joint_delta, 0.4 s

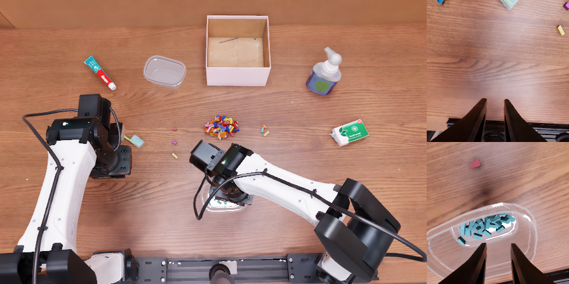R joints 52 102 66 -57 0 67, 183 -19 62, -3 -4 -100, -27 -96 5, 24. L joints 3 82 63 -72 0 0, 229 260 140, -1 -1 -100, 5 -100 1, 19. Camera 24 31 909, 34 0 -94, -2 -100 0

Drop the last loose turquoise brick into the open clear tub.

R432499578441502210499 L500500500500500500501
